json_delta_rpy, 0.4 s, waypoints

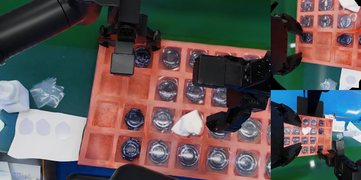R 315 -101 139, -1 33 -94, 100 1 -1, 73. L 469 80 -13, 0 -1 -100, -1 100 -1, 78. Camera 149 37 906, 22 2 -98, 10 -100 0

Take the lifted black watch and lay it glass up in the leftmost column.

{"right": {"position": {"x": -0.1, "y": 0.0, "z": 0.0}}, "left": {"position": {"x": -7.8, "y": -0.3, "z": 7.6}, "rotation": {"roll": 0.1, "pitch": 0.9, "yaw": -0.9}, "grip": 0.93}}
